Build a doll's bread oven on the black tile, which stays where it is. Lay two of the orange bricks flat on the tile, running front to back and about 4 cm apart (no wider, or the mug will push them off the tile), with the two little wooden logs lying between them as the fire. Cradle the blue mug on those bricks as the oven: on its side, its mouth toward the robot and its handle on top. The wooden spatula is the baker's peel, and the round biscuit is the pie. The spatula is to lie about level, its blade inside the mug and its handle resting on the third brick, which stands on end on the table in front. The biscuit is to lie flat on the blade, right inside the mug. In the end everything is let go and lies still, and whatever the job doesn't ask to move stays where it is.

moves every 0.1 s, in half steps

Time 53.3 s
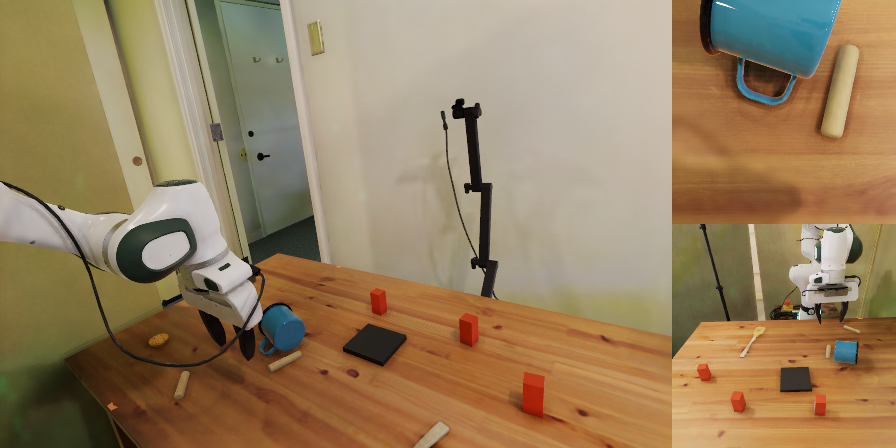C517 R432605404504599510579503439080e363501307

R514500502500490497470
R527500504501482494470
R563498508502460490483
R587498512503440485500
R611498514502430480500
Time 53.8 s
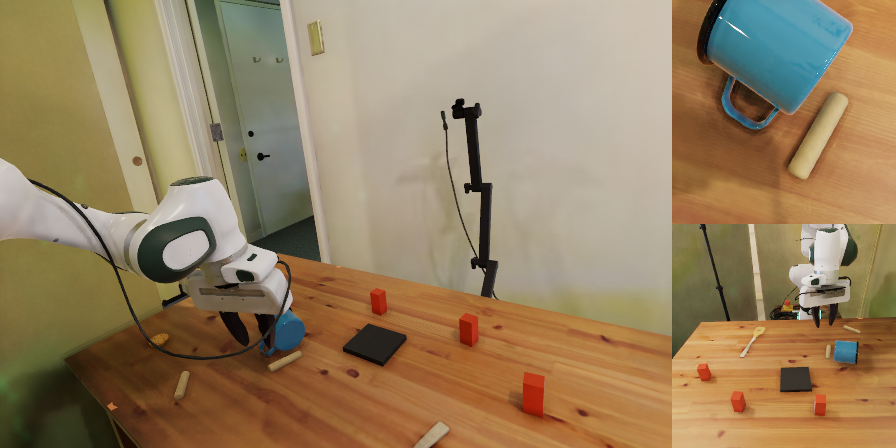C517 R446604406509599514595495471051e369501311

R613500517501424476500
R617498518500422474500
R618498516499422473500
R618496516495424471500
R615496518493424469500
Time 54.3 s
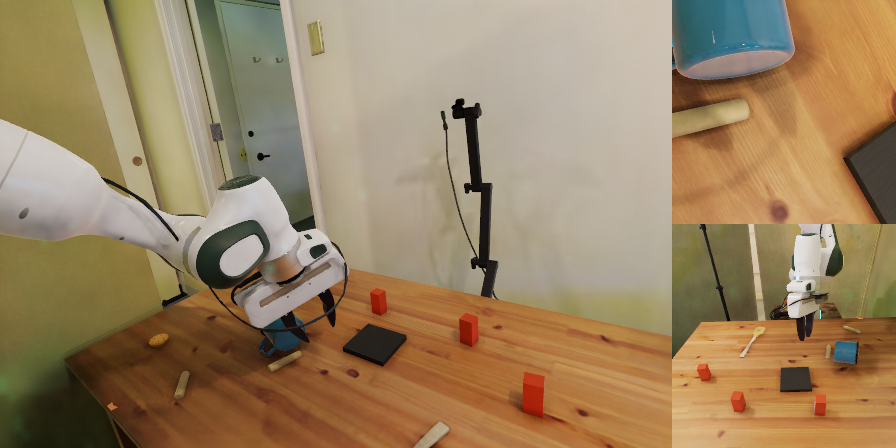C517 R477603410521595522586471542051e381501320

R612498518492426471500
R568500512495458484500
R567498513495460484500
R542494510496466485500
R574498510495458481500
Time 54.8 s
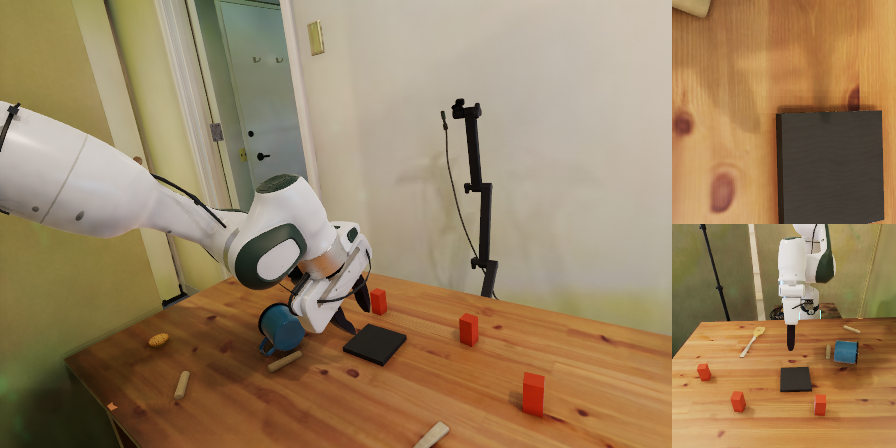C517 R495603412528592527553461575051e390504329

R551502506493466485500
R570498513495460481500
R547498508493466485500
R574498512492458478500
R552500510492468483500
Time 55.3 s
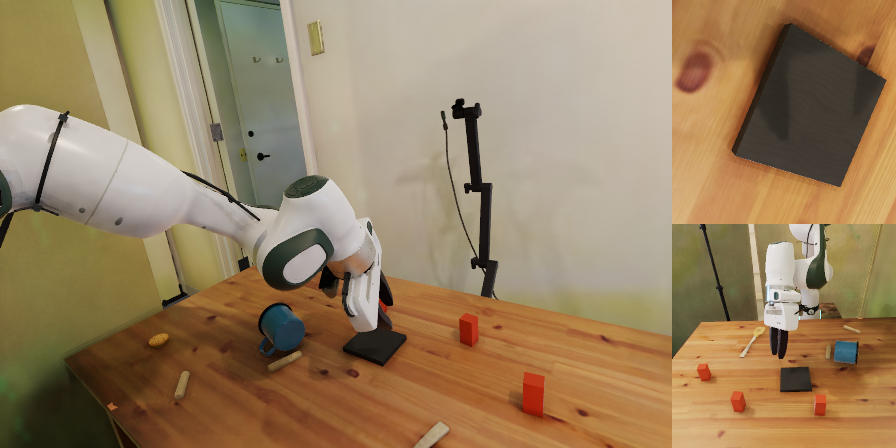C517 R511602414533589531517462591051e397507336

R571500512494462479500
R546498506492468483500
R577496513491458476500
R598498516481438464500
R620496519480434459500
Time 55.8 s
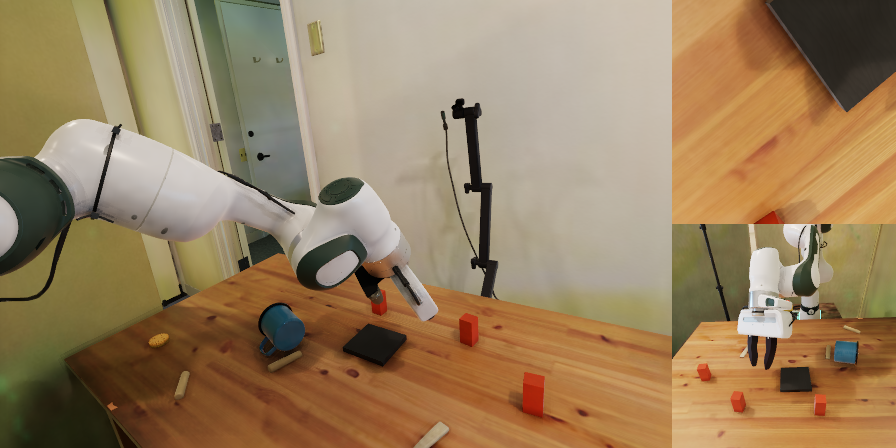C517 R531602416540584536468476592051e407514341

R618500516480438462500
R587494519483450470500
R568494517487462474500
R542498510492476483500
R528500506495486491500e532516479
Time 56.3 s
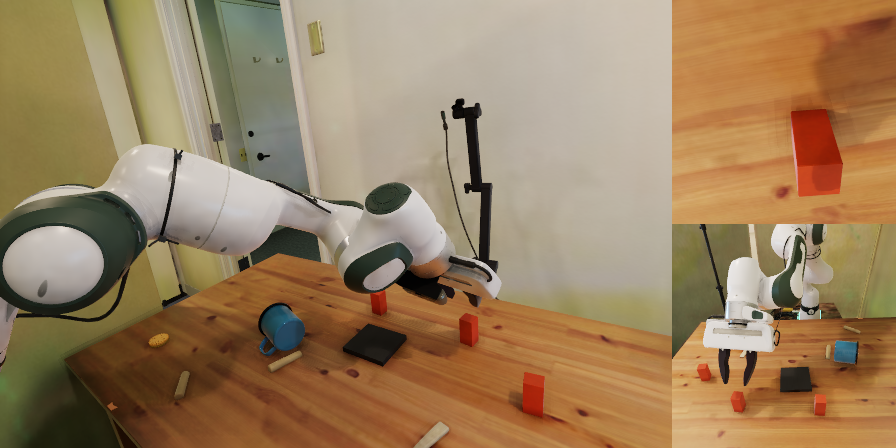C517 R550601419545579541434499575051e420523344

R512500503497492497500e519508479
R507496499
R498500504
R498500507
hold
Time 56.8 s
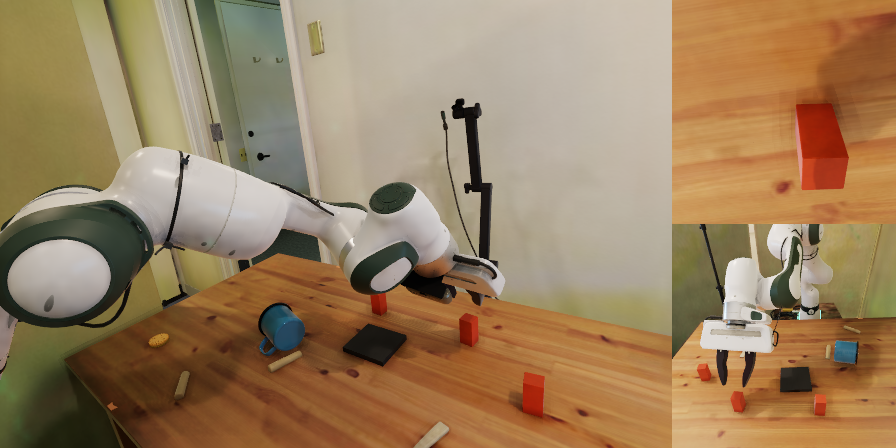C517 R551601419545579541432500574051e422524341

hold
hold
hold
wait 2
R500512500
R500526500
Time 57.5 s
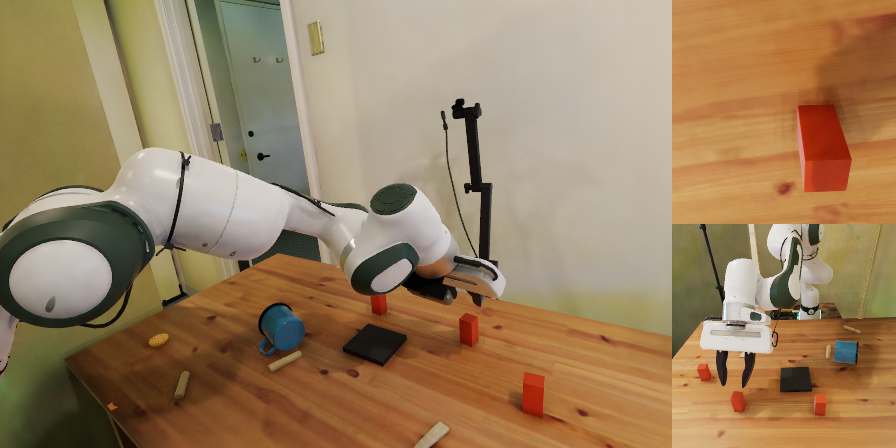C517 R551603419545579541432500574051e423525341

R502550499500498497500
R503564500e533524481
R502564499e535524477
R502554499
R497532503
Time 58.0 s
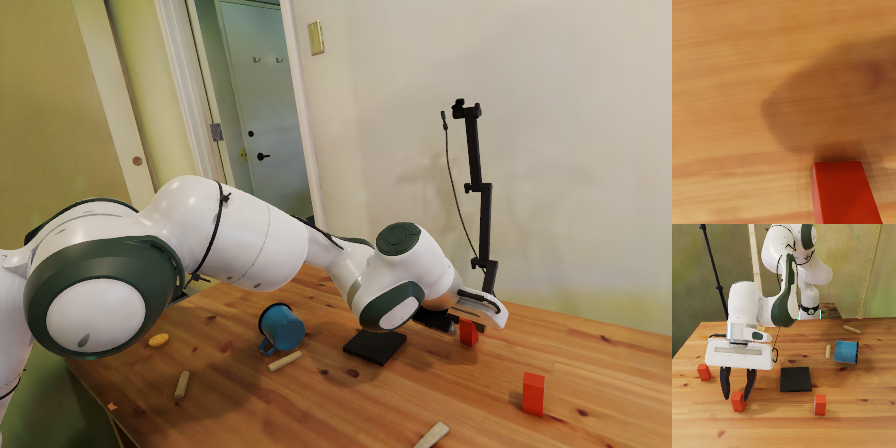C517 R551617419545579542432500573051e430530339

R497520505
R500508500500498500463e512506483
R499502498500498500463e512504477
R500498497500500500477
R497500500500500500487
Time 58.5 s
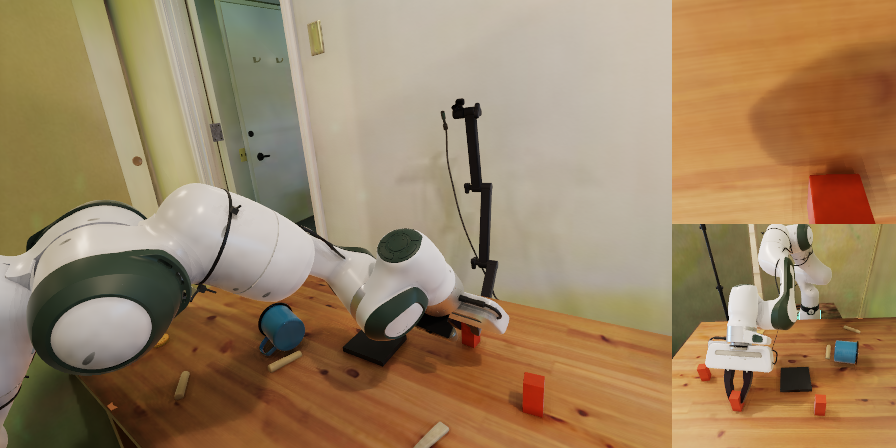C517 R552619419545579542431500573028e432531336

R495500507500500500487
R498500501500500500487
hold
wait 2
R500482500
R500466500
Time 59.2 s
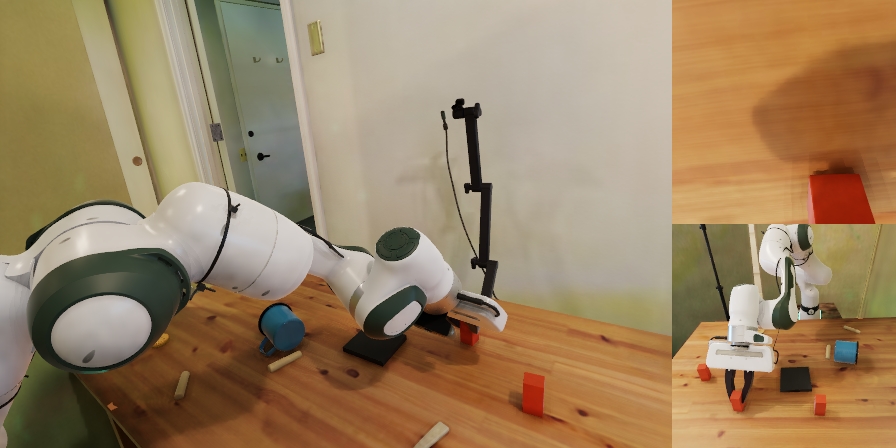C517 R551617419545578542431501573028e431530336

R485446497511518514490
R469438494524536527490e470460475
R450460492536554538490e464456478
R440488486544568545490
R436508490546572551490
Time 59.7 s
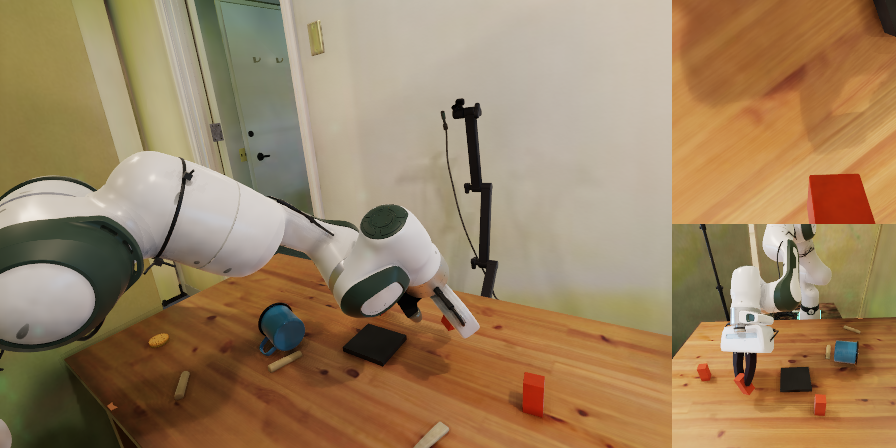C517 R541608417541579546477460589028e423521333

R434500494546572551490
R437496489544572552490
R436498487543572553490
R437500492541572551490
R437498492541574551490
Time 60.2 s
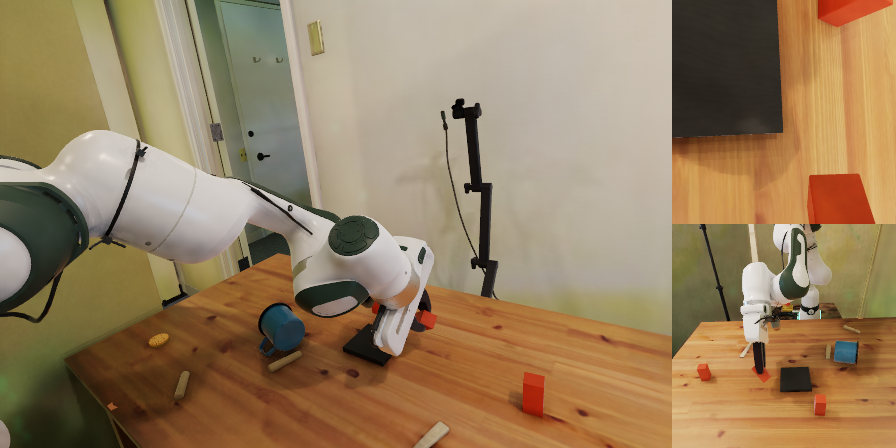C517 R525608415536578552558438553028e412513332

R437498492543574550490
R437500492543572547490
R438498490545572546490
R439498488546572545490
R441496491545566541490
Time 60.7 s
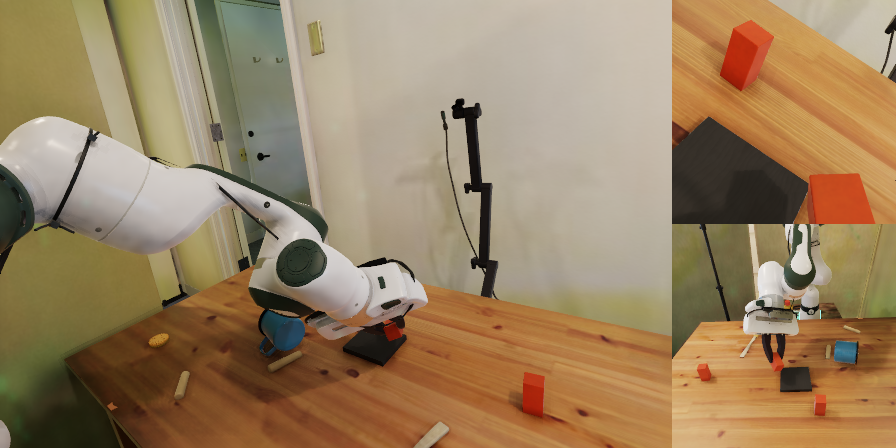C517 R510608413540571558592468477028e401508331

R445498493546562535490
R457498494538550526490
R464498493535542521490
R476496496523526512490
R487496500515514506490
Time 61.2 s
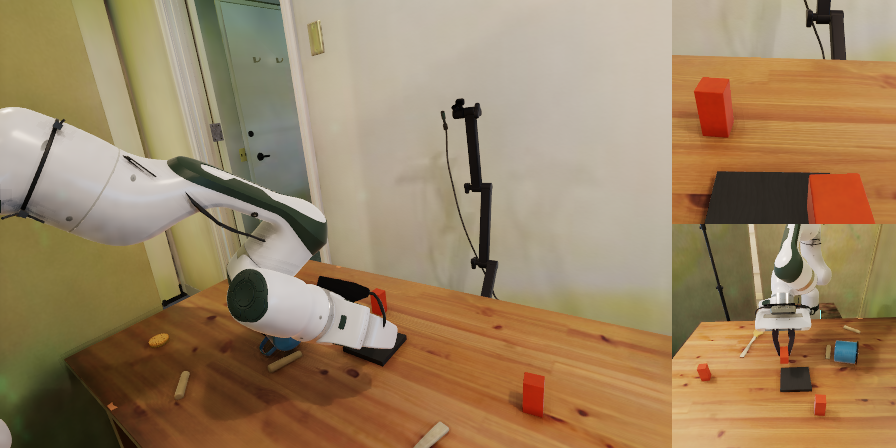C517 R500608411548563561579498439028e395506331

R496498501507506502490
hold
R503496500
R501496502
hold
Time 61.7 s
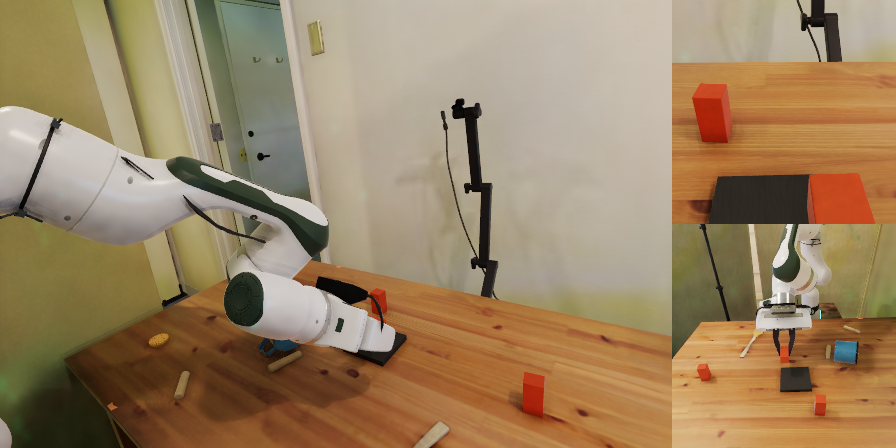C517 R500608411549562561578499438028e395506331

hold
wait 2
R508508509
R516518520
R532534536
R542544546
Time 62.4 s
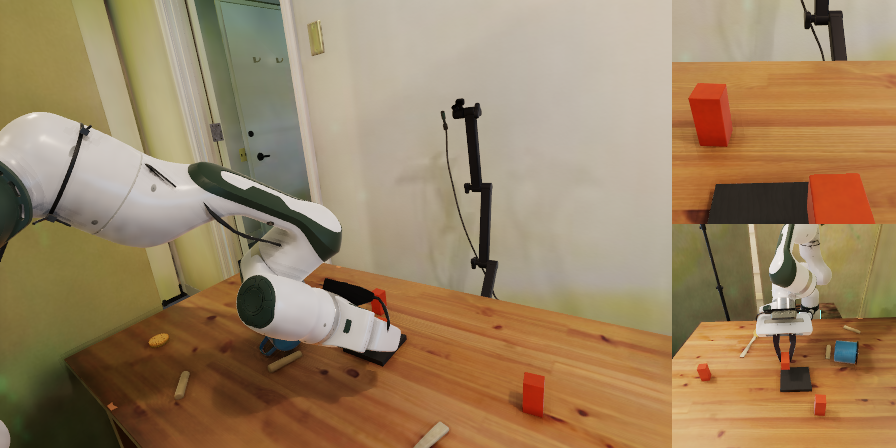C517 R504612416549562562579500438028e401508332

R534546536
R520542522
R508528507
R504518505
R501510502500500500514
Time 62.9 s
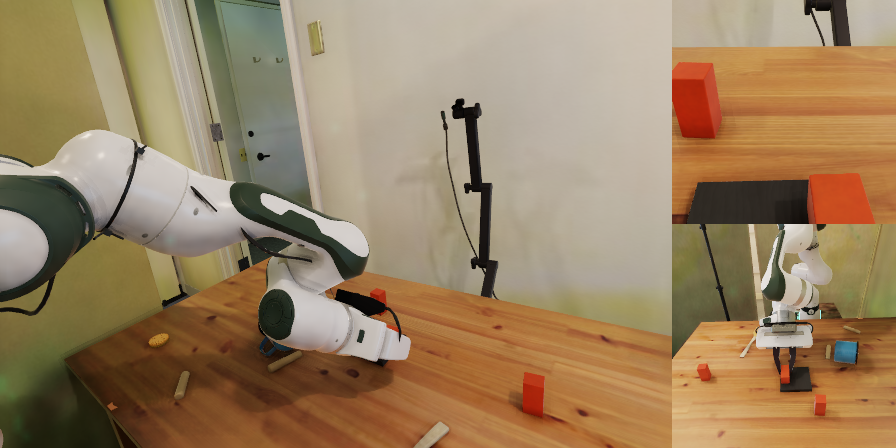C517 R507620420549562561578500438029e410513336

R501504502500500500513
R501502502500500500509
hold
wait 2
R497486497
R495470494
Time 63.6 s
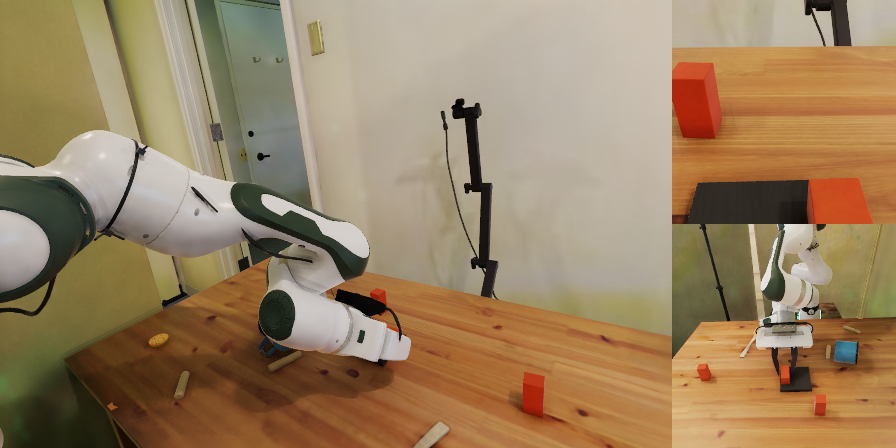C517 R507619420549562562578500438039e410513336

R503438475488494494511
R508430463478488489511
R509446472484492493506
R513484474481490495500
R526502472471486490500
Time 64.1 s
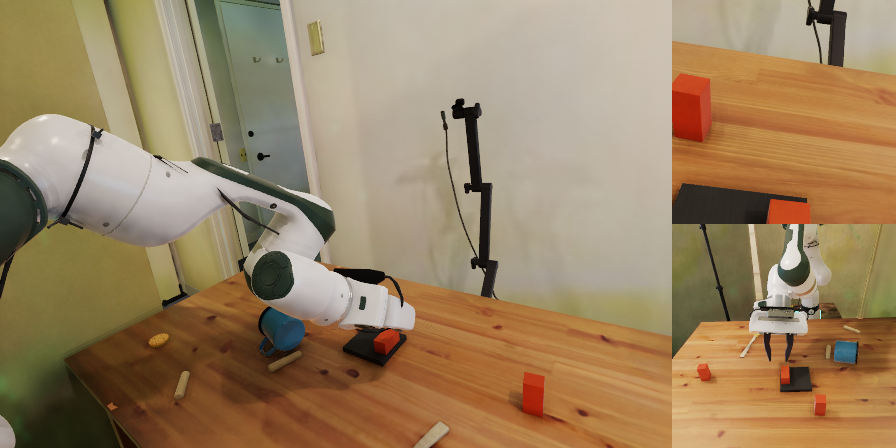C517 R510608413549567555583484446049e403509332

R531496478476488489500
R528492480476488489500
R530492473472486487500
R522494477475488492500
R522492480472484491500
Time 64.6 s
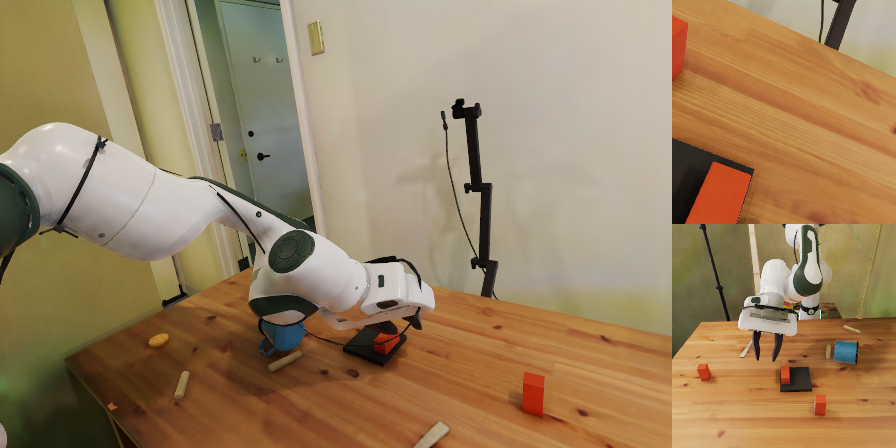C517 R518606407550573545586464463049e403509332

R533490471466480489500
R549490456456476487500
R541494462463480489500
R556486458452472488500
R571486445433458484500
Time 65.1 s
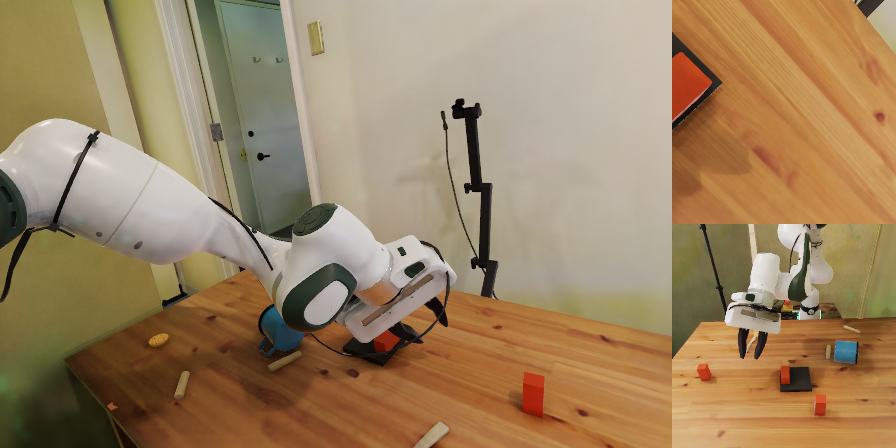C517 R530603397551582526584446506049e404509333

R587482430422458483500
R582484436425460483500
R571490451425466483500
R570490449425470483500
R562494453428476481500
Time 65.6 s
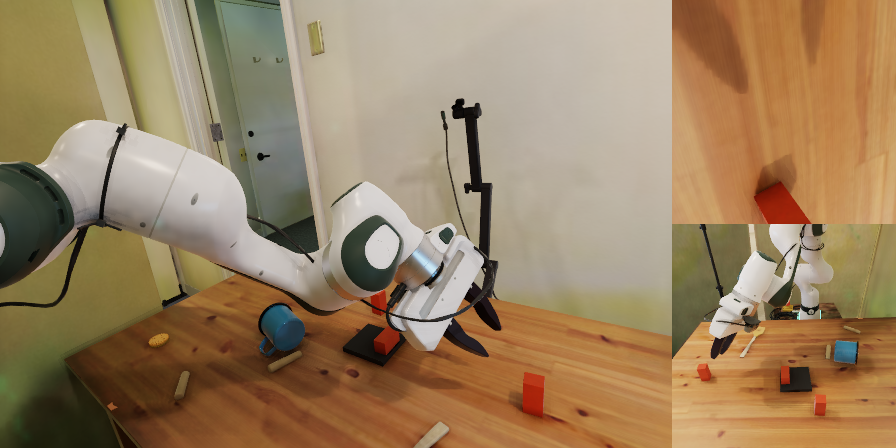C517 R549600381561579487563462568049e412515339

R557496456431480481500
R548498464437486479500
R541498472441490478500
R531500481452494479500
R523500484465498482500
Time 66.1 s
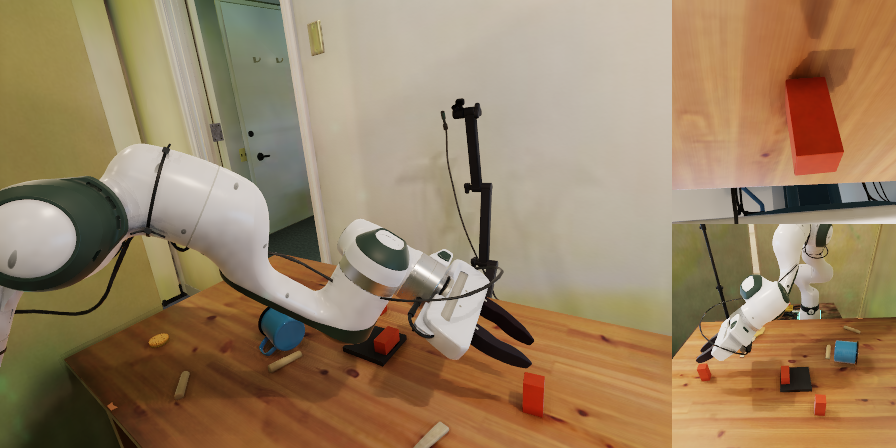C517 R560601372575553459551495586049e416522349

R515498490478498489500
R509496492487498493500
R505498496495500497500
hold
hold
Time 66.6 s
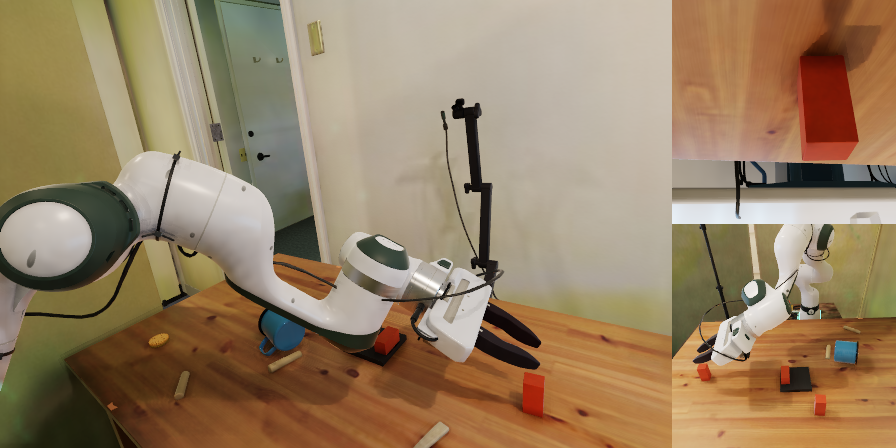C517 R561600371577546455550500587049e416524352

hold
hold
R500512500
R499526498
R499550498
R500564500
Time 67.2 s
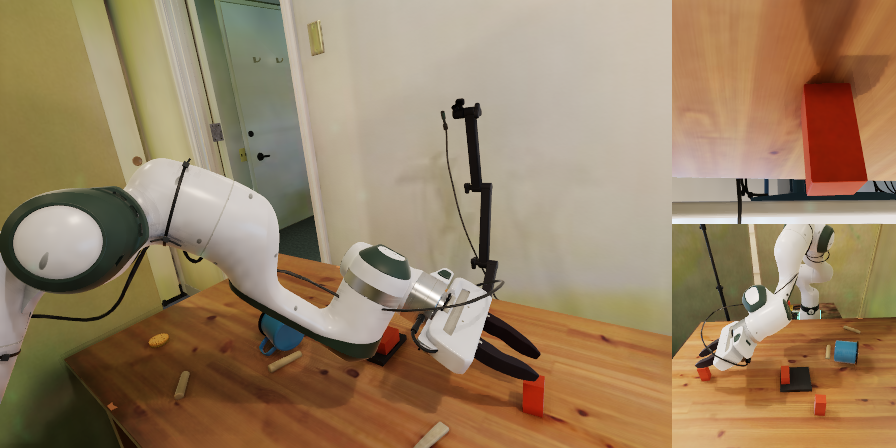C517 R561608371577546455551500586049e418526353

R502564499
R503554500
R503532500
R501520502
R501508502499500498466
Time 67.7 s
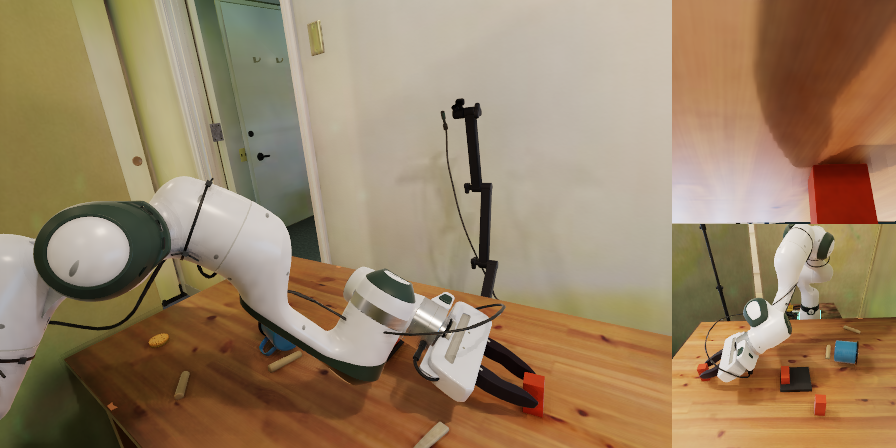C517 R561618371577546455551500586042e421531356

R501502502499500498466
R501498502499500498479
R500498500500500500488
R502498499500500500488
R502500499500500500488
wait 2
R500486500
R500472500
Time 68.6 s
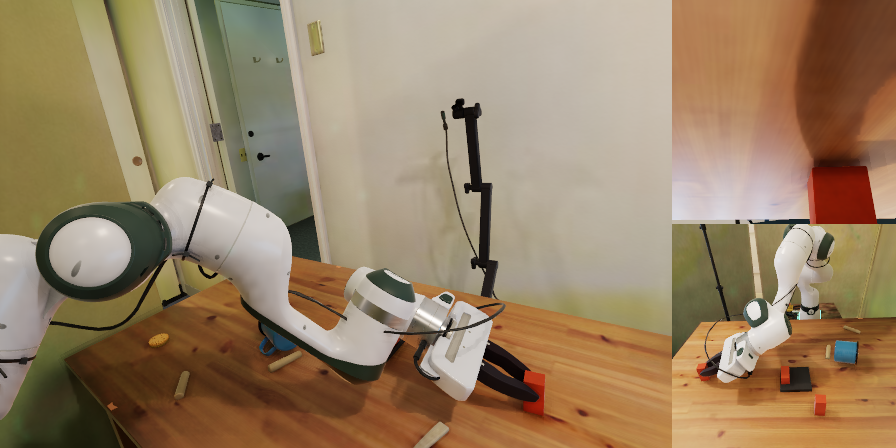C517 R561617371577545455551500586028e420530356

R485442510513502500490
R468426518524506501490
R435440537545514502490
R414470549564522503490
R401490559569526506490
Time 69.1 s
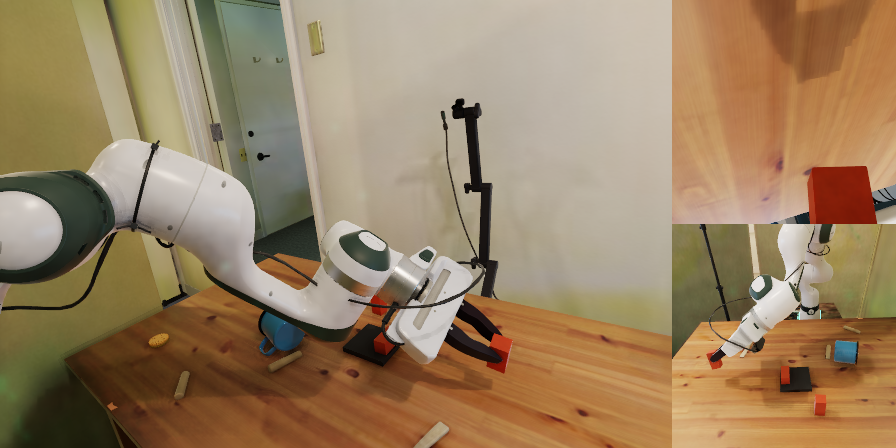C517 R548603380572560466561468573028e411518347

R406484555569528506490
R407484554567530510490
R404490556566532511490
R405500558564534515490
R405502558565536517490
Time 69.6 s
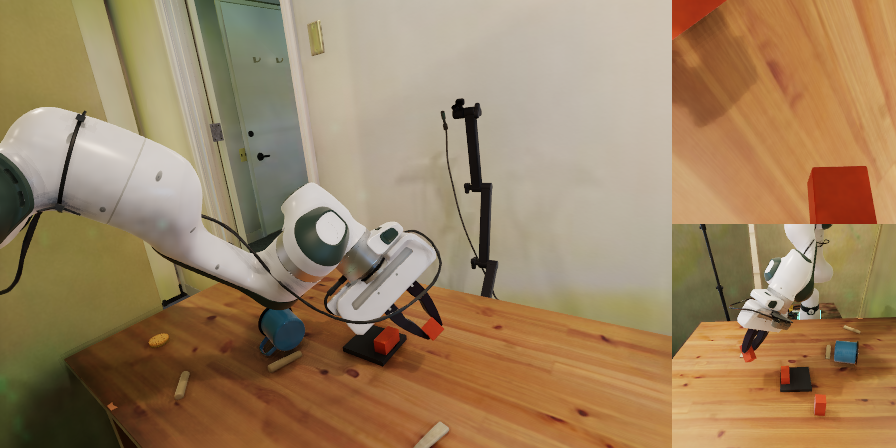C517 R525600396558581490580444521028e399509337

R405510558563538521490
R405512558560538524490
R404520559557540526490
R405524558557542529490
R412524553549538530490
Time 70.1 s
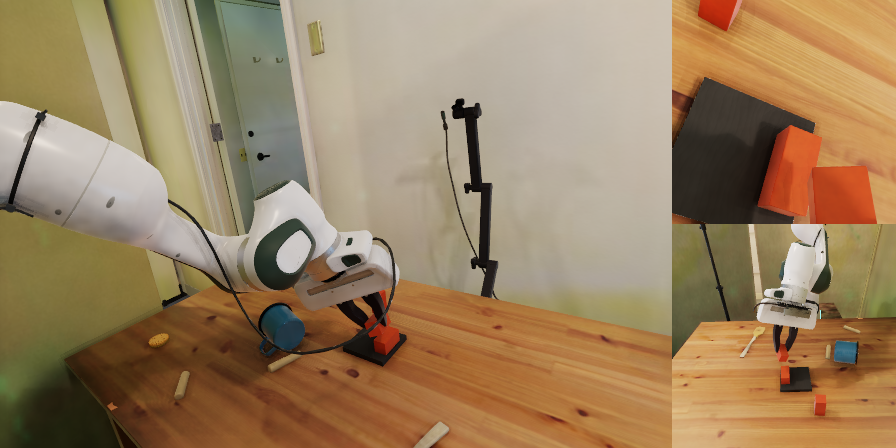C517 R501605411540590518587469462028e392505331

R419520552545536531490
R434516543537530527490
R445514534529522520490
R467510519518514513490
R477504513510508510490
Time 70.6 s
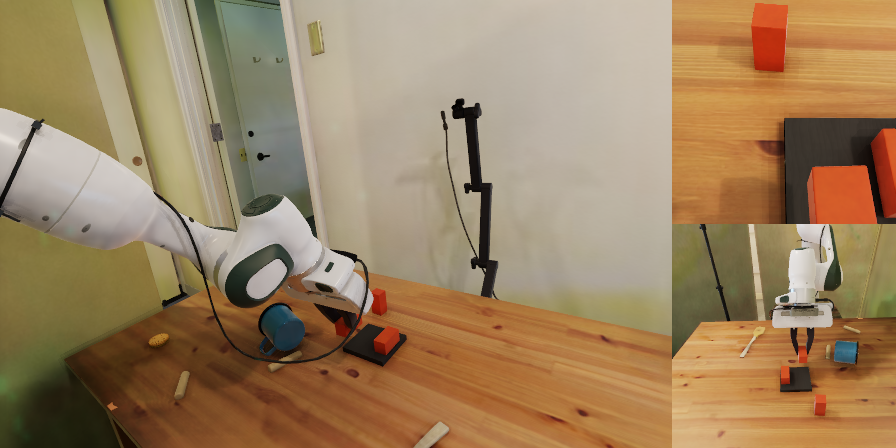C517 R487609420529589534579498438028e389504331

R489500506504504505490
R494500502
hold
hold
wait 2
R506508508
